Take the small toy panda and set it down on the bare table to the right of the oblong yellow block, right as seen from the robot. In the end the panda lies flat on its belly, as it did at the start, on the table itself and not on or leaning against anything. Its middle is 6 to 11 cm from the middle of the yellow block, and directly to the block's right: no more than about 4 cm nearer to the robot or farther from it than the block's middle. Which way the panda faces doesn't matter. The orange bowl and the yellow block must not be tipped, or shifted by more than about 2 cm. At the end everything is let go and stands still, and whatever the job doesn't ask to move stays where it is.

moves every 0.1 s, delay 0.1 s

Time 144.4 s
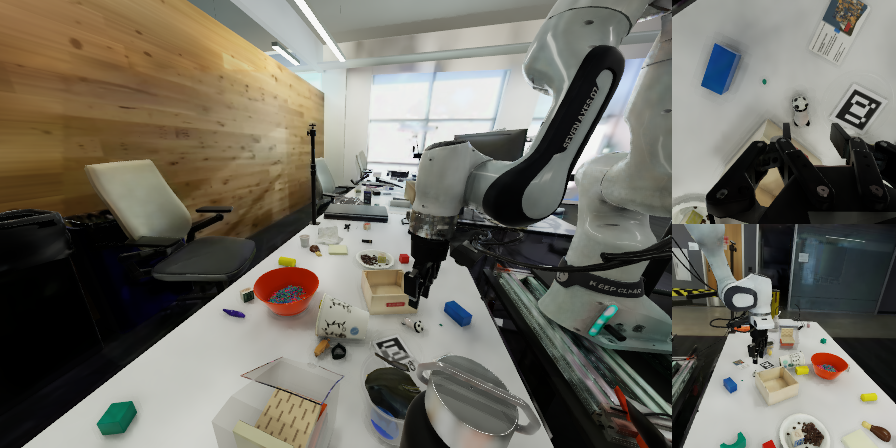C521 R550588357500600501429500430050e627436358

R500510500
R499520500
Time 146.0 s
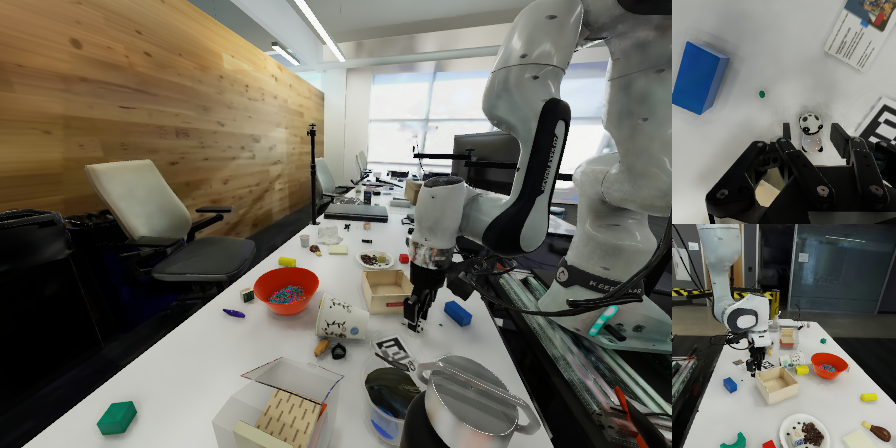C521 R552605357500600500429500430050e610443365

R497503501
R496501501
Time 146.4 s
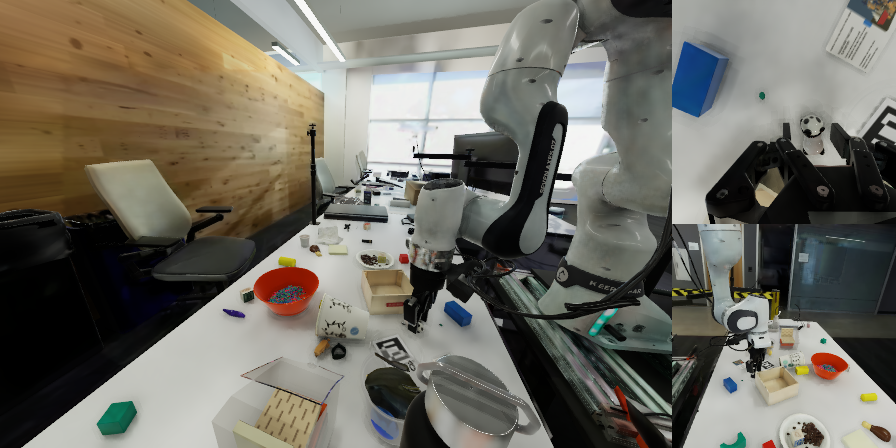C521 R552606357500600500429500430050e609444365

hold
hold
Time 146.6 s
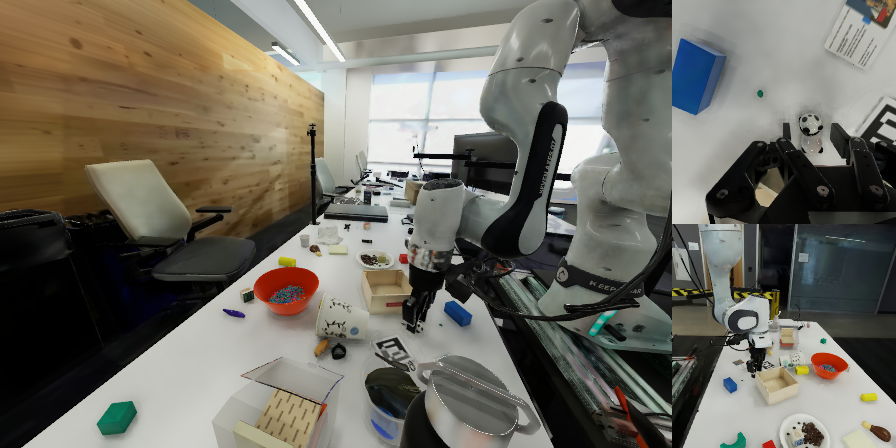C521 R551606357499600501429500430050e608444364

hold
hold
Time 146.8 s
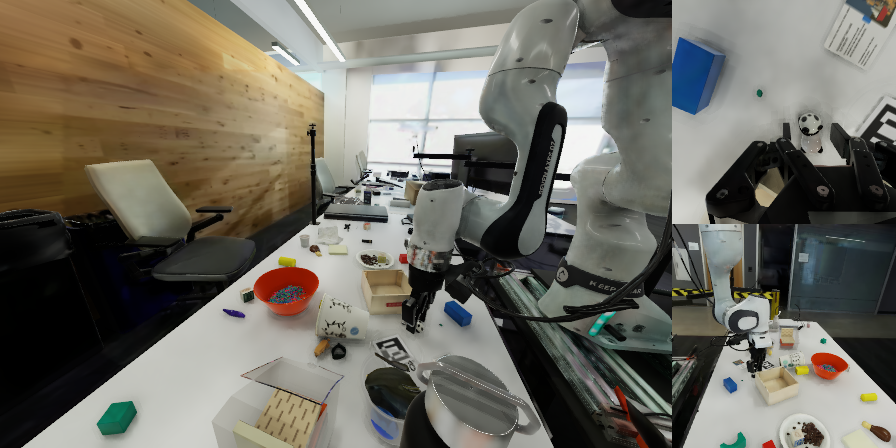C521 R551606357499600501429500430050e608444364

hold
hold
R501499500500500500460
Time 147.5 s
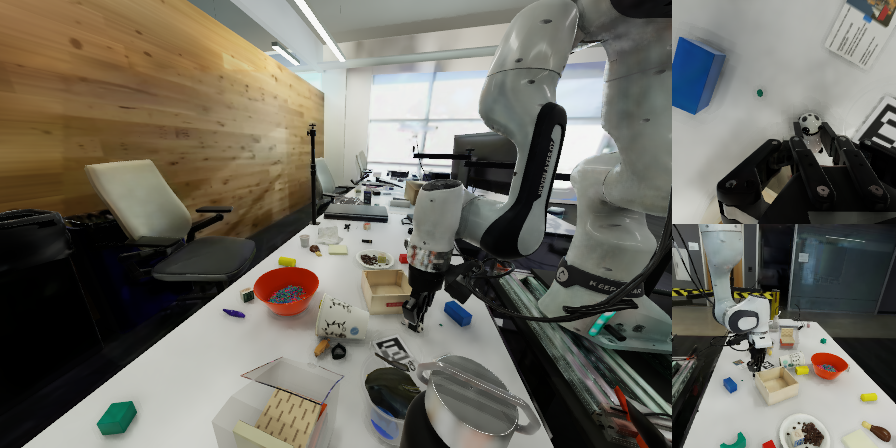C521 R551606357499600501429500430025e608444364

R501499500500500500478
R501499500500500500478
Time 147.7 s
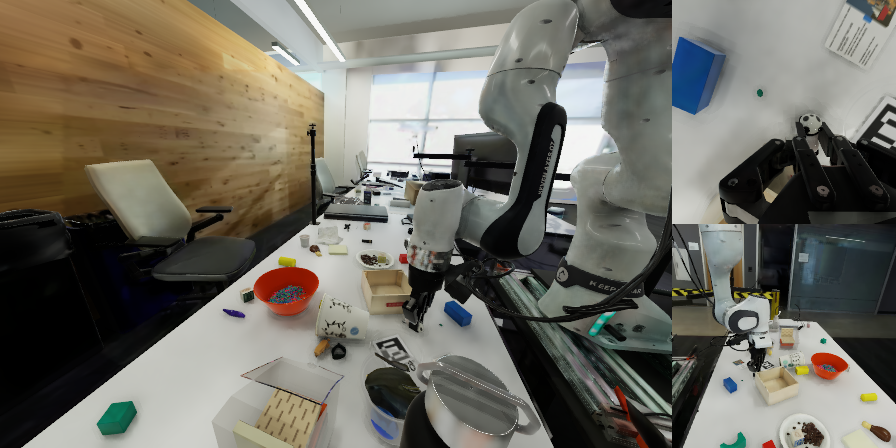C521 R551606357499600501429500430022e608444364

R501499500500500500478
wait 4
R501489500
R501480500
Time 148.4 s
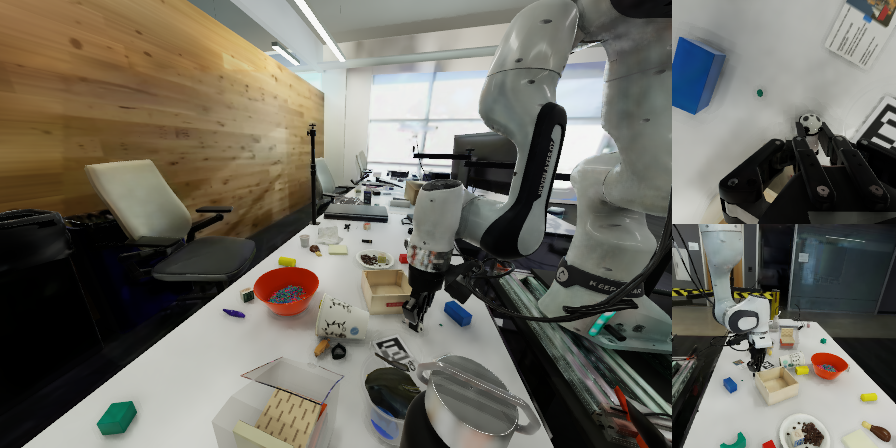C521 R551606357499600501429500430022e608444364

R501459501
R502441503500498500490
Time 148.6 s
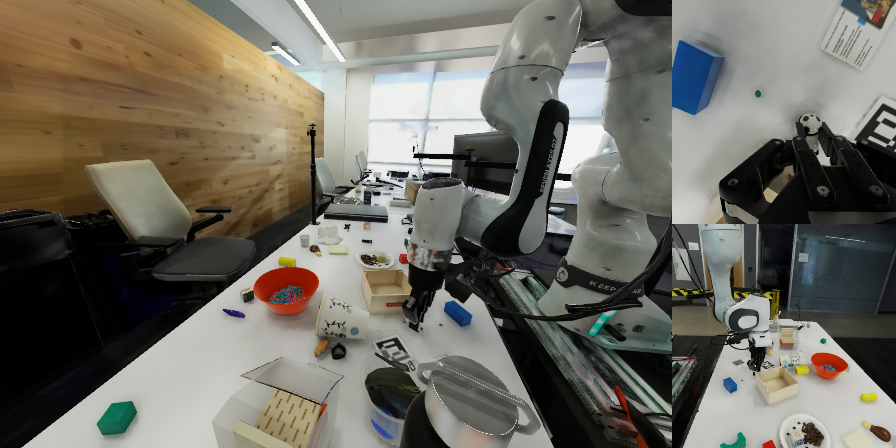C521 R551604356500600500428500430022e610443364

R491433513500493500490
R482432523501488501490
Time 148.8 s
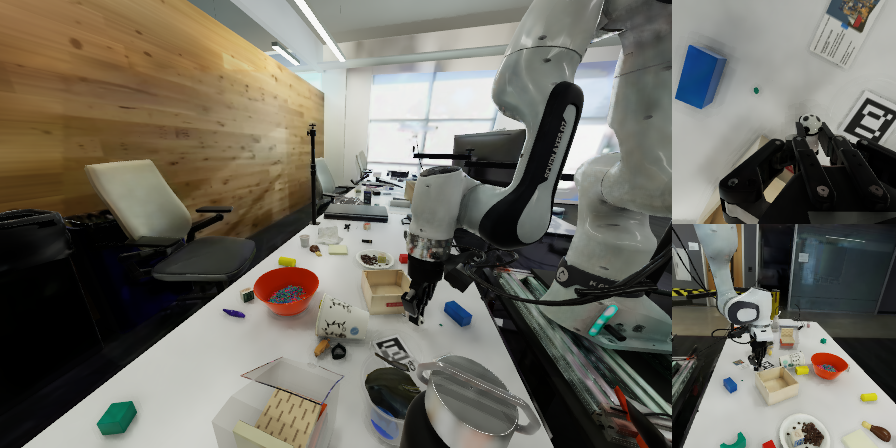C521 R549597356501600499428500431022e617440362

R472449529501486501490
R465468530500486501490
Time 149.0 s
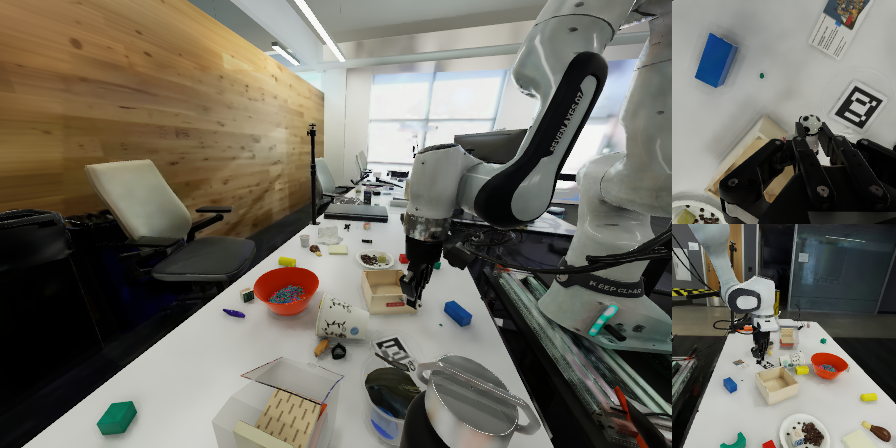C521 R548589358500600500430501428022e624437360

R461484529499486500490
R469495521498489499490
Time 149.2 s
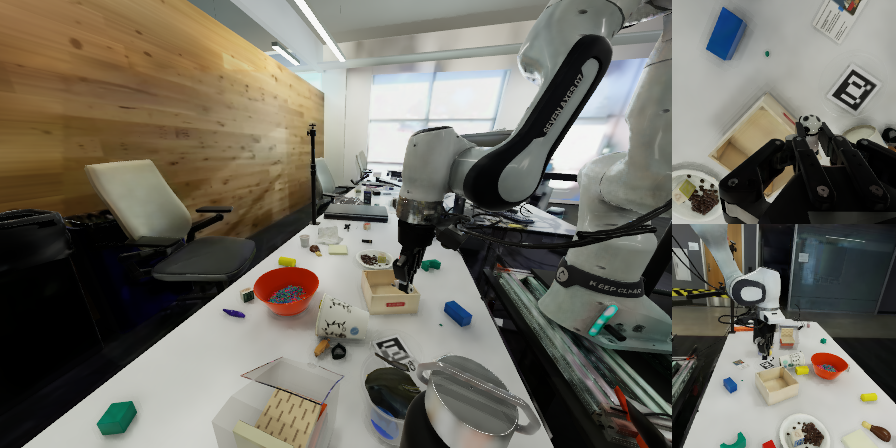C521 R542581363499600502436501423022e628436358

R466502522498488499490
R463505523498486498490
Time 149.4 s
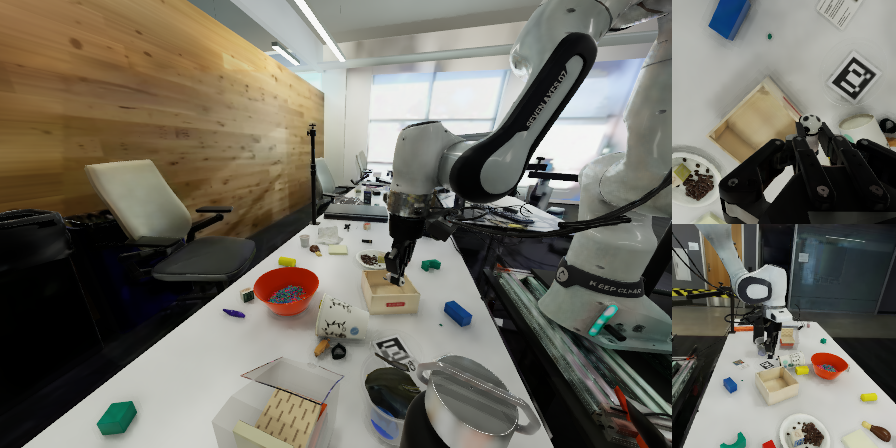C521 R538579366498600502440501420022e626436360

R457506527498485498490
R464507522498488499490
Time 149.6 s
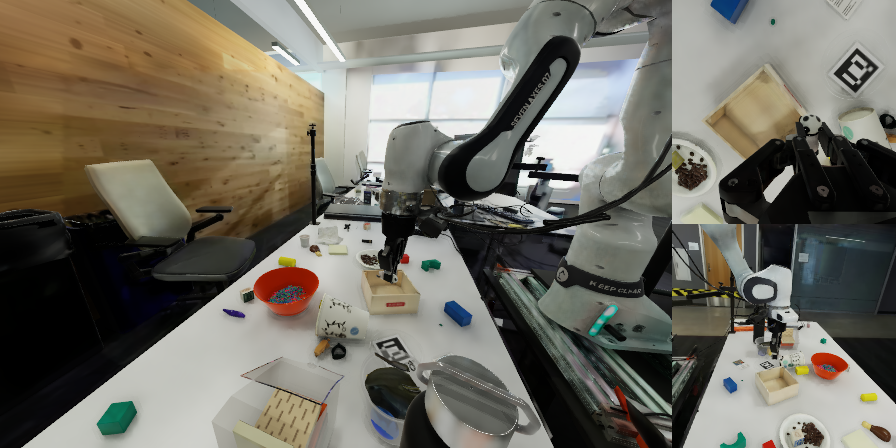C521 R534579369498600502444501417022e623437362

R462507524498488499490
R460508525498487499490
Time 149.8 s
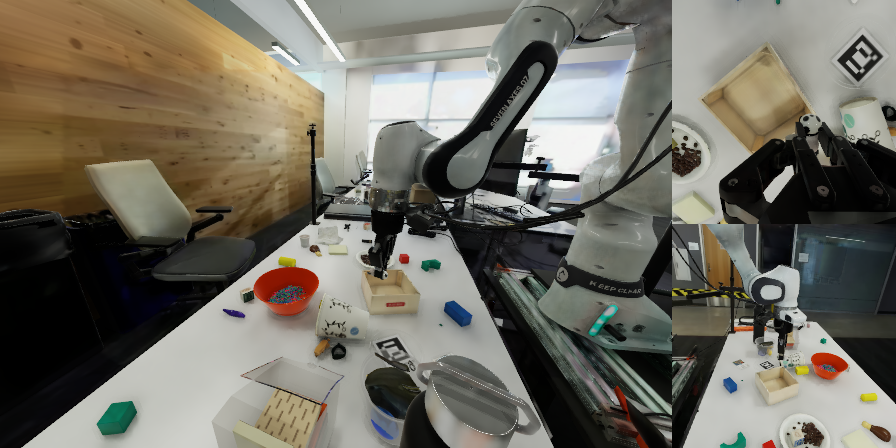C521 R528579373498600502449501414022e620438364

R456506528498485499490
R463506523498488499490
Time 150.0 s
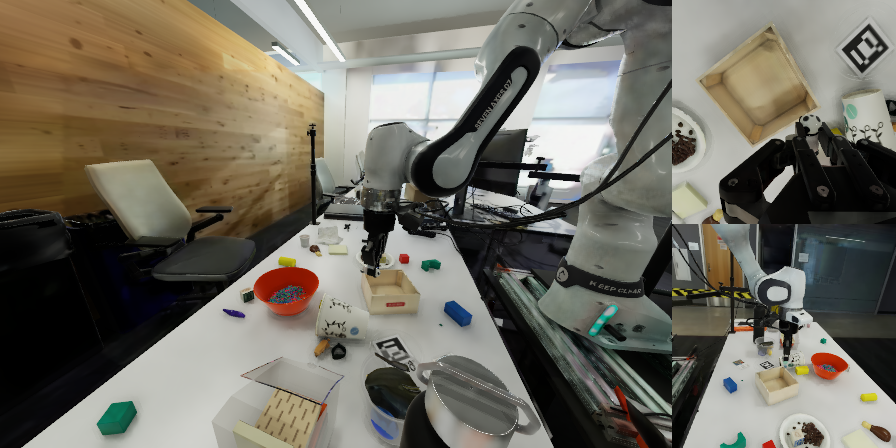C521 R525579375498600502452501412022e617440366

R465507522498489499490
R467507520499490499490
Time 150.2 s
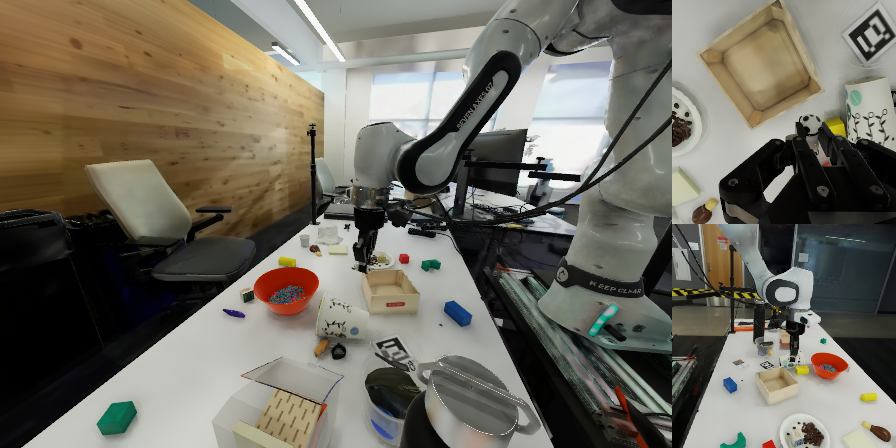C521 R519579379498600501458500409022e613442369

R468507519499490499490
R471506518499491499490
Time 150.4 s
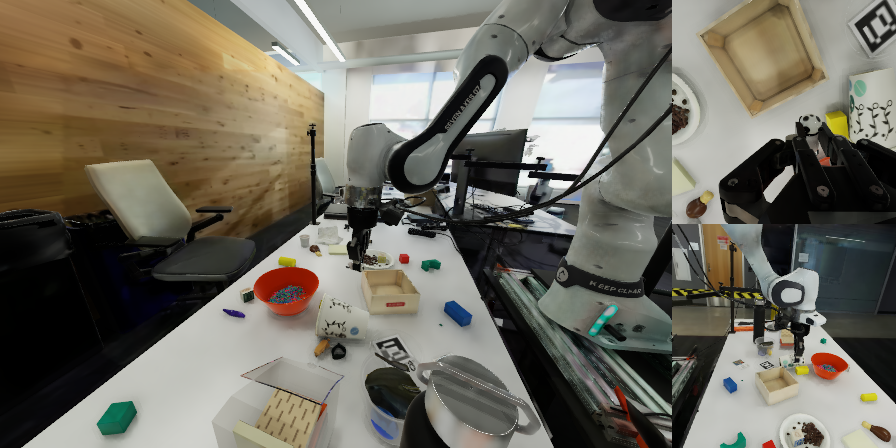C521 R515579381499600501461501408022e611443370

R475507517499492499490
R481507513499494499490
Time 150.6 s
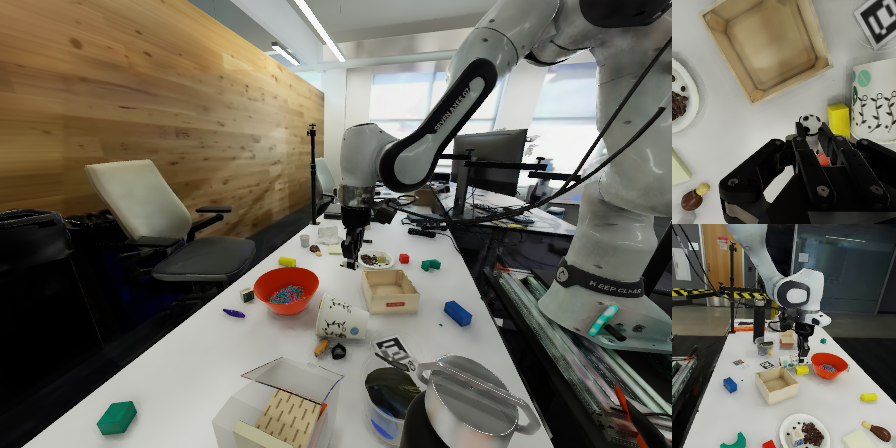C521 R511579383499600501464501407022e608445372

R484506512499495499490
R486506510499495499490
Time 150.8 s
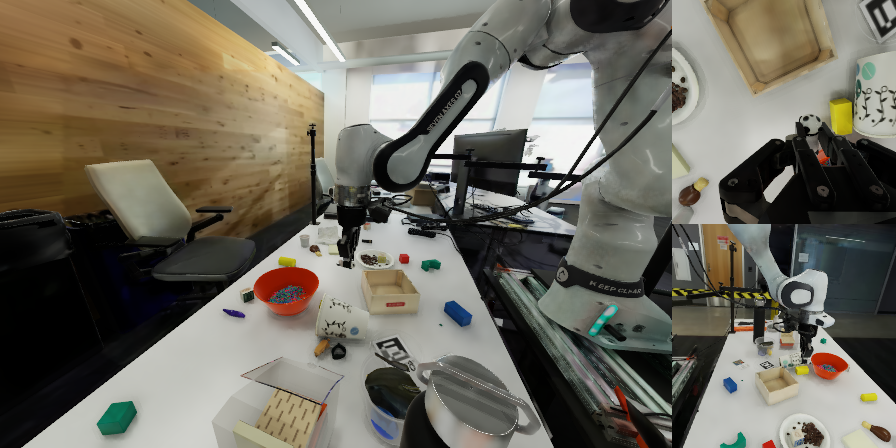C521 R509579385499600501465501406022e607446373

R486505510499495499490
R486505510499495499490
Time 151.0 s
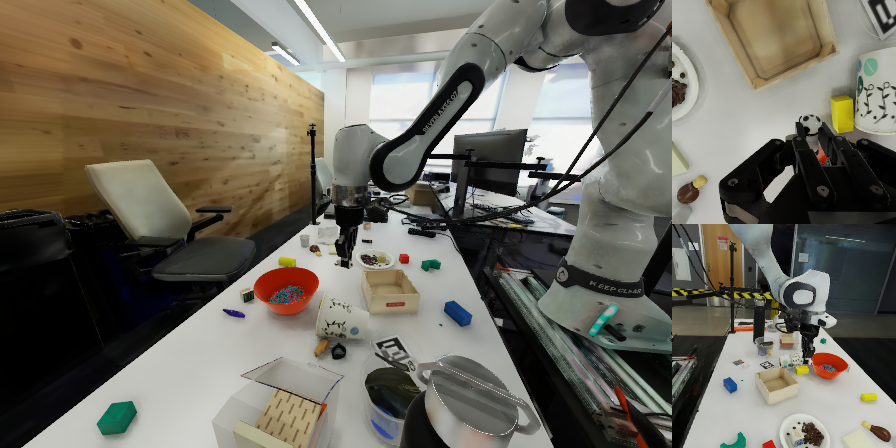C521 R508579385499600501466501406022e606447373

R486505511499495499490
R487506511499495500490
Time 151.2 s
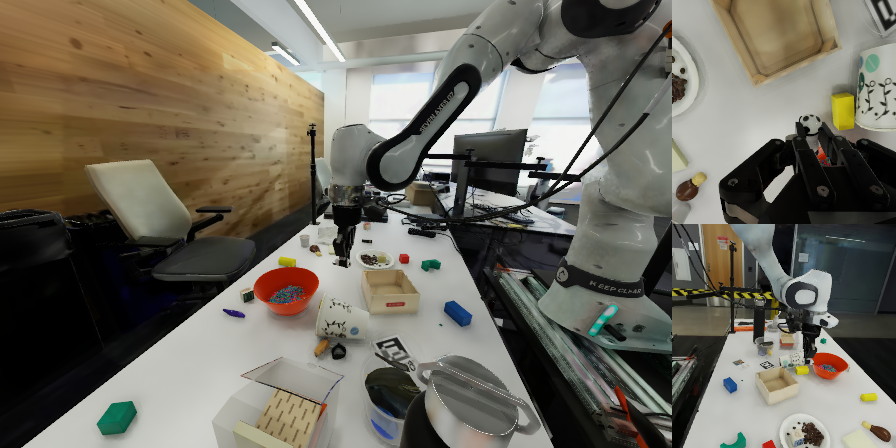C521 R507579386499600501467501406022e605448374

R489506509499496500490
R492506507499496499490
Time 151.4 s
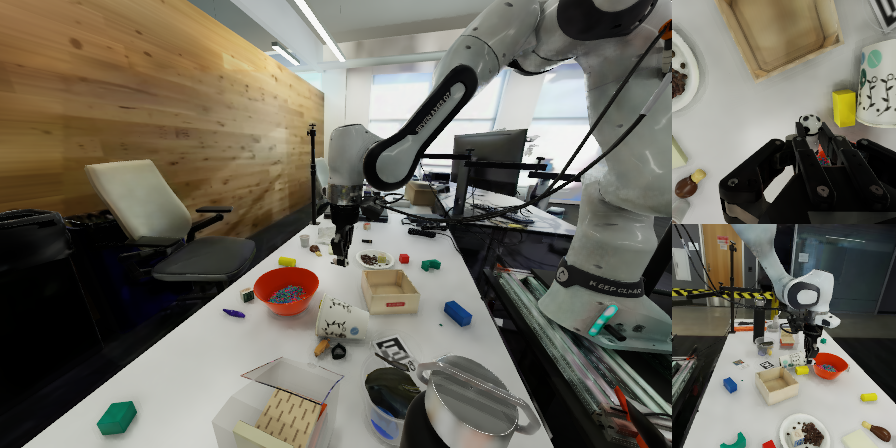C521 R505579387499600501467501406022e604448374

R494506506499496499490
R495505505499496499490
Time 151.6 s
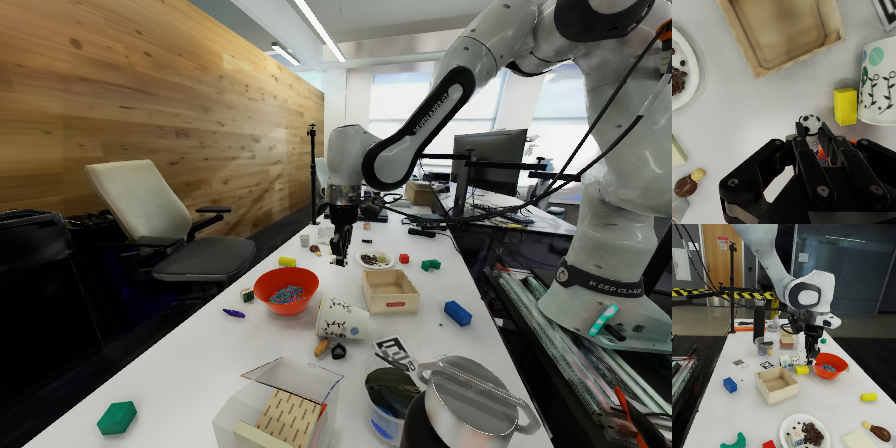C521 R505579387499600501468501405022e604449375

R496505505499497500490
R496505504499497500490
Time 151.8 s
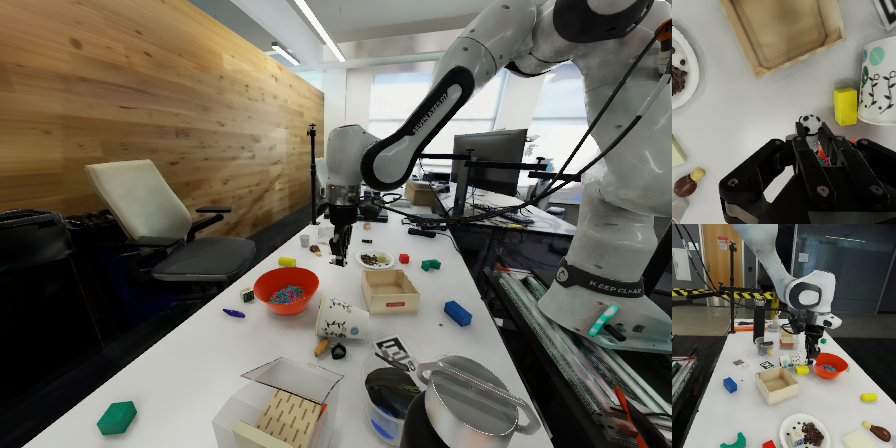C521 R504579388499600501468501405022e603449375

R497505504
R497504503
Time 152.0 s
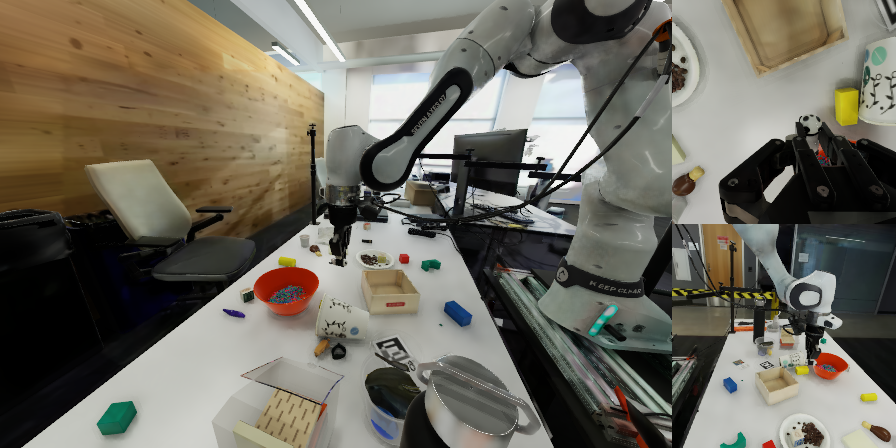C521 R504580388499600501469501405022e603449375

R498502501
hold
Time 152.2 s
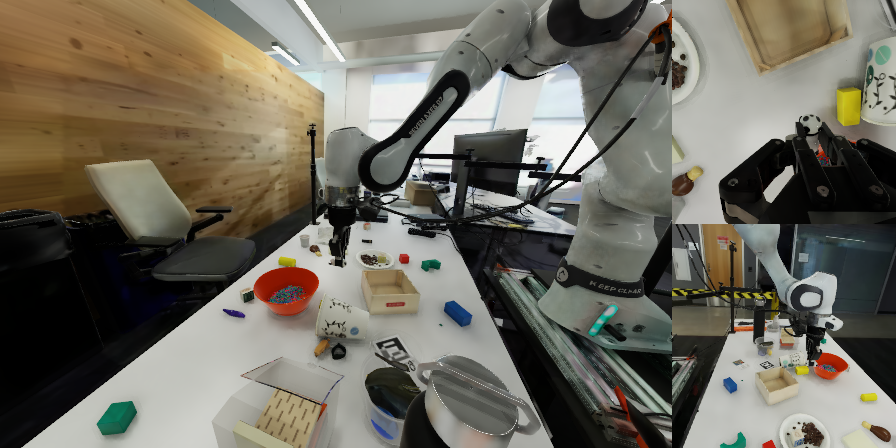C521 R504581389500600501470501405022e602450376

hold
R500498498
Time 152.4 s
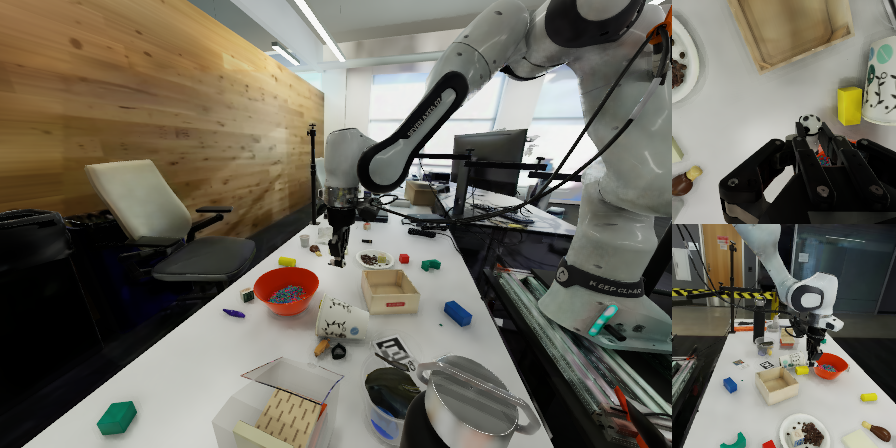C521 R503581389500600501471500404022e602450376

R501499498
R501499498
R501499498
R501499498
R501499498
R501499498
R499507499
R498515499
R498530499
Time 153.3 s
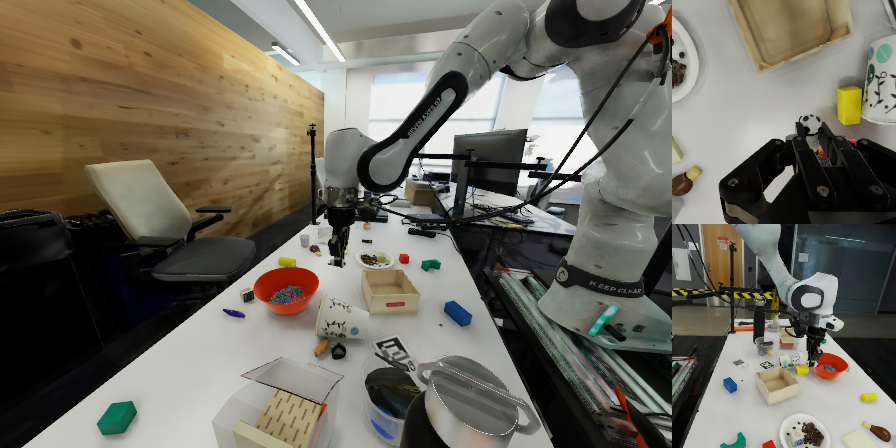C521 R503581389500600500470500404022e602450376

R498542500
R497538501
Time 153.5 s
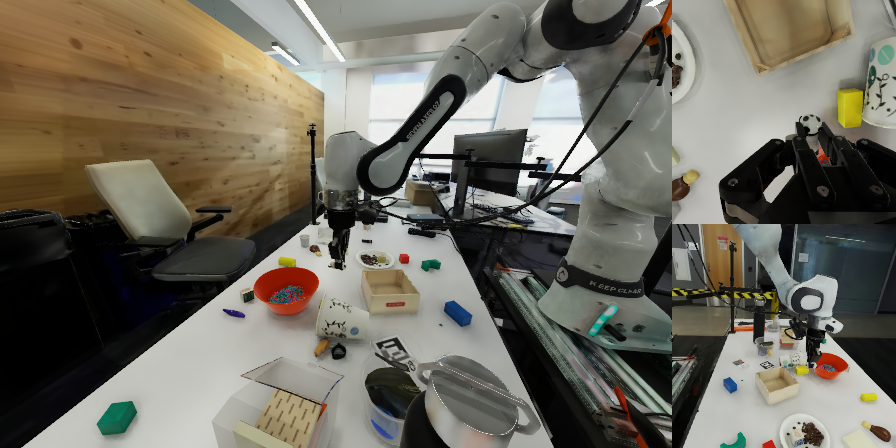C521 R504584388500600499470500404022e600451377

R498538503
R497534503
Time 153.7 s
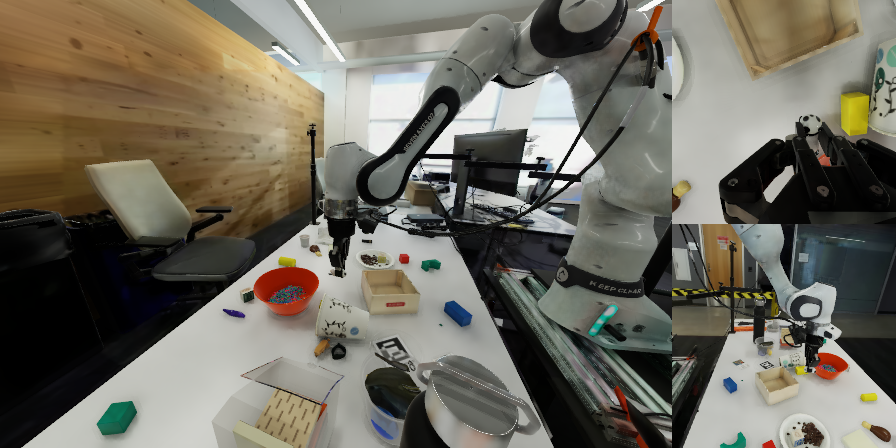C521 R504590388500600498470498405022e598454378

R496530504
R496522503
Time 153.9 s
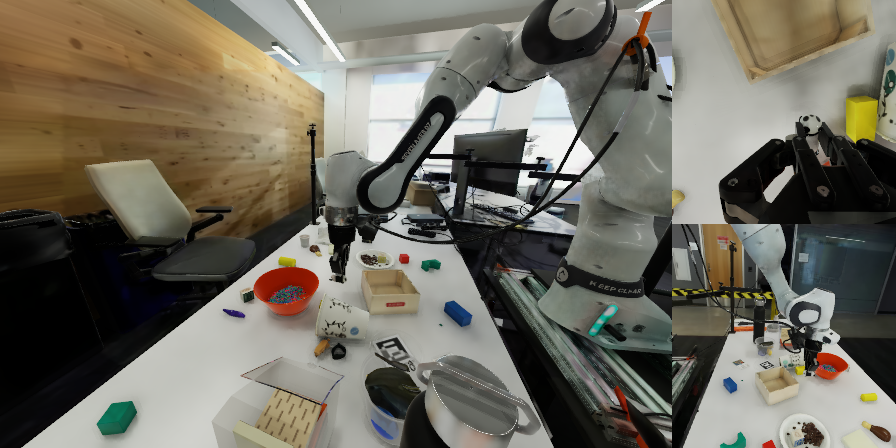C521 R504594388500600498471498404022e596455379

R495519503
R495517504
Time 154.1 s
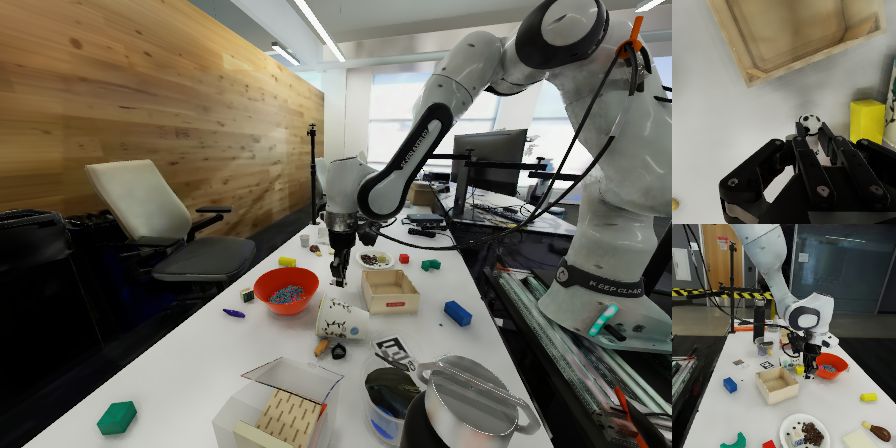C521 R505598388500600498471498404022e595457379

R494516504
R494514504
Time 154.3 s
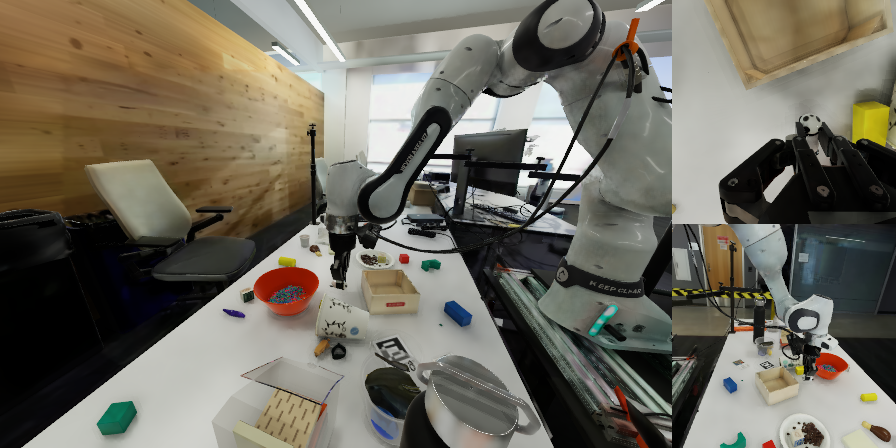C521 R505599388500600498471498404022e594458380

R495513503
R496512503503501501490
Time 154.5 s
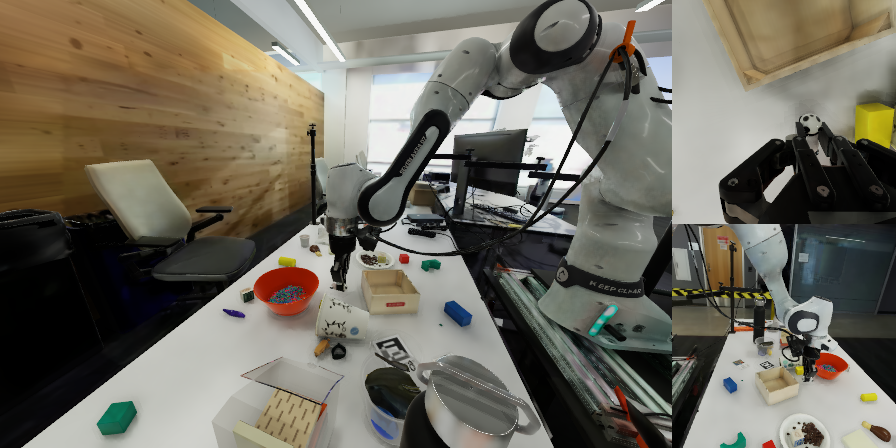C521 R505601388500600498471498404022e593459380

R498513503503501501490
R499513502503502501490
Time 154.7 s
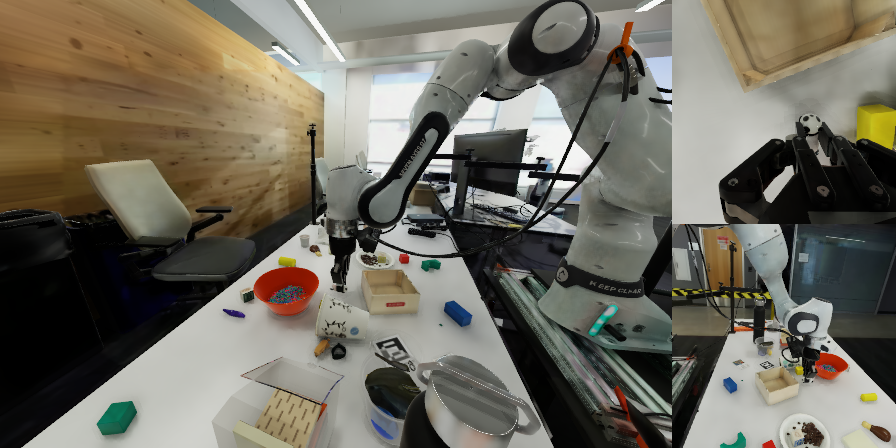C521 R505602388500600498472498404022e593459380

R499512502502502501490
R498509502502502501490
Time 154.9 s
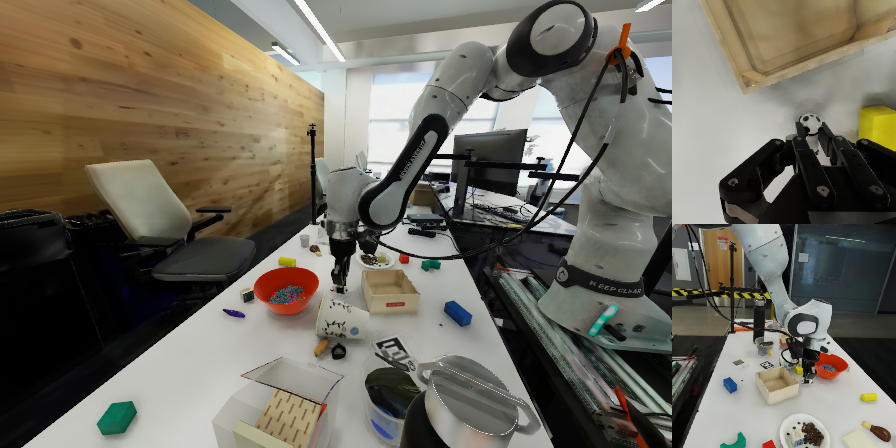C521 R505603388501600498472498404022e592460380

R498507502502502501490
R497505503503502501490
